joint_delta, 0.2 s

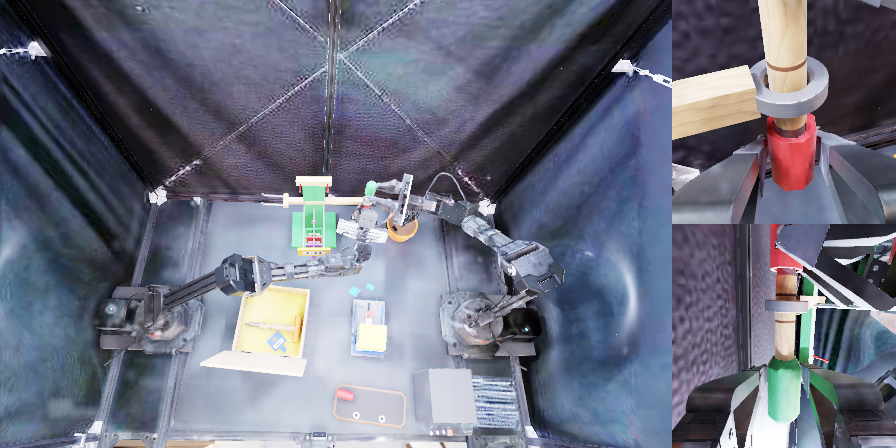R joints -66 1 35 111 56 48, 330 -132 258, 24 97 -9, -97 24 -3, 28. L joints 13 54 -41 80 65 -96, 328 -124 163, 95 -18 -25, -19 -98 -3, 23. Camera -228 18 1229, 42 -4 -91, 1 -100 5

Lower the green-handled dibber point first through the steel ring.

R498497497487496511472 L500499502504500493477
